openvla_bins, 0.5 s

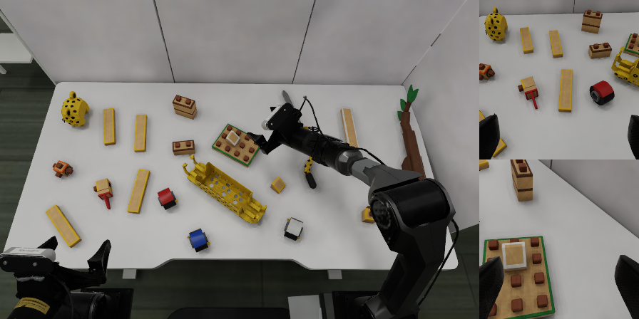R 64 -98 854, -61 -35 70, 66 -73 21, 89. L -308 166 603, 5 -51 86, 100 4 -4, 99. Camera 856, 2 -43 -90

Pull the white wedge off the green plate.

110 148 150 115 115 114 228 128 128 128 128 128 128 255
